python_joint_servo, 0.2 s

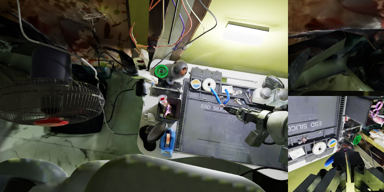R joints -140 8 84 129 -64 39 -7, 316 -191 166, 27 60 -75, -20 80 57, 5. L joints 85 -25 -65 -83 -15 35 71, 424 564 161, 50 -30 -82, -51 -86 0, 101. Camera 107 36 974, 23 5 -97, 21 -98 0
right.servo_j([-2.449, 0.132, 1.464, 2.243, -1.110, 0.687, -0.127])
right.gripper.move(0.005)
left.servo_j([1.486, -0.442, -1.132, -1.444, -0.256, 0.603, 1.232])
left.gripper.move(0.101)

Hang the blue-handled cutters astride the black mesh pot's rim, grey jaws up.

right.servo_j([-2.436, 0.058, 1.472, 2.239, -0.833, 0.624, -0.264])
right.gripper.move(0.000)
